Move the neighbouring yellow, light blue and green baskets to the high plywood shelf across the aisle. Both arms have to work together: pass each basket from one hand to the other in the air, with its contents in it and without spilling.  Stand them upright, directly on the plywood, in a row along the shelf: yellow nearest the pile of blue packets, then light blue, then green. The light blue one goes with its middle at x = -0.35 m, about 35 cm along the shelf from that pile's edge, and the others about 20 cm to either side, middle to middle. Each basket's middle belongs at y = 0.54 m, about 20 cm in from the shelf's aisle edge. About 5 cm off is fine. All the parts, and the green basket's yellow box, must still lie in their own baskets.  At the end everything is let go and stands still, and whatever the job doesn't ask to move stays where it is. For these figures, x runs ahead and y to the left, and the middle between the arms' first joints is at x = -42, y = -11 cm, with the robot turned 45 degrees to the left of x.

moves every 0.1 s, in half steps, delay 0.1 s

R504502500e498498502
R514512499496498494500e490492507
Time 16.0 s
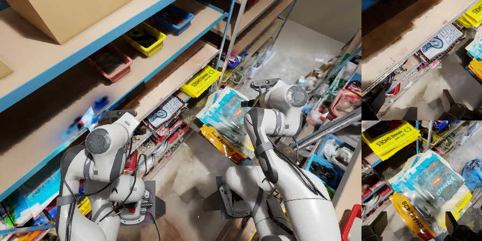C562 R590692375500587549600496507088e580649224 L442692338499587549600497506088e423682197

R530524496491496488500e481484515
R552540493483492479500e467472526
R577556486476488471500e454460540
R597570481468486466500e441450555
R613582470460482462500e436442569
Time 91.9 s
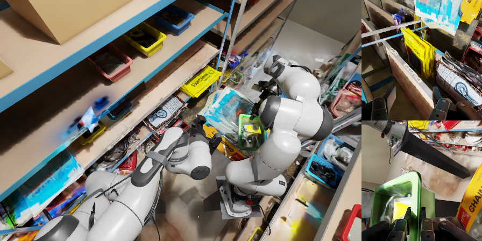C562 R598730376445562444512573568017e594631321 L520703358504553585458578453061e433638227

R412472573498534500490 L518504503
R410474575498536500490 L518504503
R410474577498536500490 L516504503
R410474575498536500490 L516504503
R410476575498538500490 L514504505
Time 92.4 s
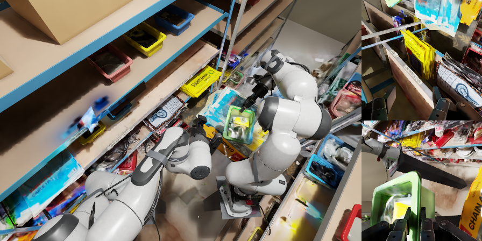C562 R584725387437561453522573565017e592630320 L521703358505554584458577453061e433637228

R408476575498538500490 L510504505
R410476573498538500490 L506502504
R408476571498538500490 L502500504
R407476569498538502490
R413476565496538502490 L498498502
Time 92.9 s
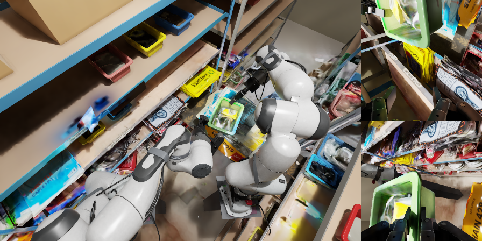C562 R568721399430562465534572560017e589629319 L523704358506555583457576452061e433635230

R430480550496532502490 L496498502
R440484545496530502490 L496498502
R448486541496528502490 L498498502
R452486541496526504490
R454486538496524504490
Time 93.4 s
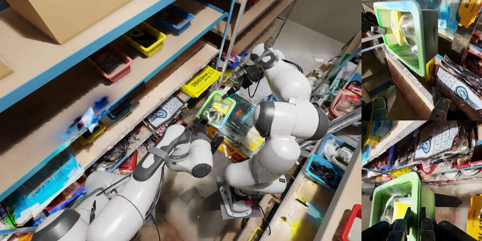C562 R561718404428563471539572557017e587628317 L522704358506555583457577452061e433635230

R458488536496524504490
R462490534498522504490
R466490532498522504490
R467488530496522504490
R467488530496522504490
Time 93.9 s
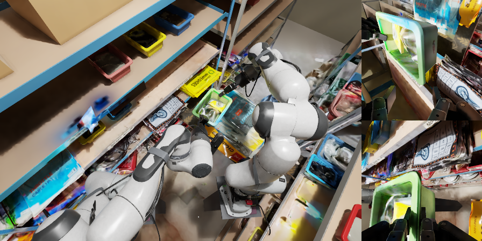C562 R557717407426563474542572555017e586628317 L523704358506555583457577453061e433636230

R467488530496520504490
R471490526496518504490
R475492523496516504490
R479494521496516504490
R481494521496516504490
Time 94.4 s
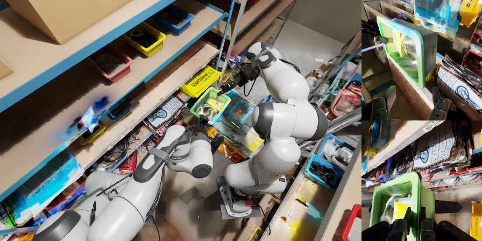C562 R555717408426563476543572554017e586628316 L523704358506555584457577453061e434636230

R481494521496516504490
R481494521498516504490
R485494517498512504490
R491496511498508502490
R496496504
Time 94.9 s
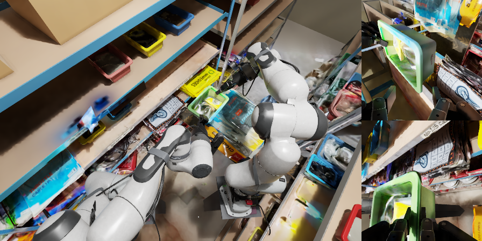C562 R553716410424561479545573551017e586628316 L523704358506555584457577453061e434636230

hold
hold
hold
hold
hold
hold
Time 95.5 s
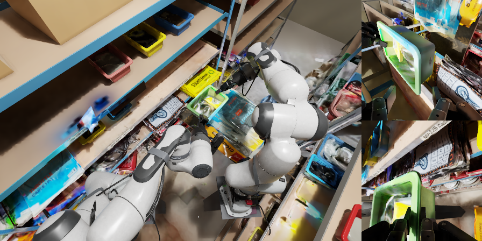C562 R553716410424561480546573550017e586628316 L522704358505555584457577453061e434636230

hold
L500504506
L501508514
L504520532
L507532550500502498500
L509540560
L509542560
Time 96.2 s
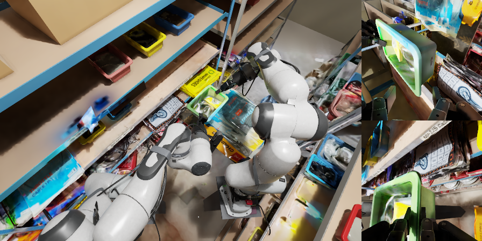C562 R553716410424561480546573550017e586628316 L522707364506553584458578453061e439636231

L512530543
L516522537
L522512533
L522508529
L521506527
